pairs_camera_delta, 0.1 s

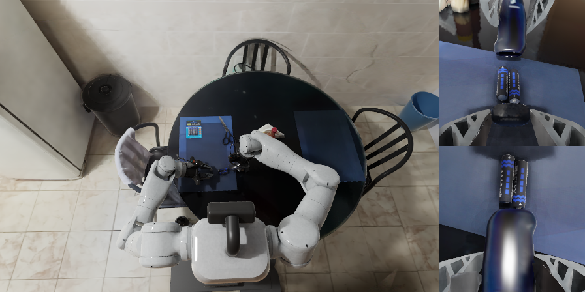R 96 95 1323, -21 45 87, -30 -88 37, 42. L -46 130 1314, 80 12 59, 25 82 -51, 30. Camera 1272, 2 -46 -89

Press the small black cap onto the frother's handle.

R: position x=+1 y=+1 z=+2 rotation rx=-2.1 ry=-6.6 rz=+4.1 grip=-42 | L: position x=+9 y=-2 z=+2 rotation rx=+0.0 ry=+0.0 rz=-0.1 grip=-30
